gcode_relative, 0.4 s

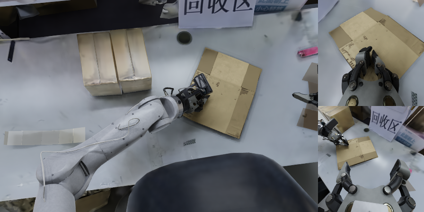R 397 -442 203, 69 58 -43, 64 -77 0, 120. L 422 -168 42, 29 -81 -51, -94 -34 0, 0. Camera 191 34 969, 22 -3 -97, -12 -99 0

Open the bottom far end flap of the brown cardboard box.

T1 G91 G1 X0.0 Y0.0 Z0.0 A0.0 B0.0 C0.0 S120.6
T2 G91 G1 X-1.0 Y0.8 Z-8.3 A0.0 B0.0 C0.0 S0.1
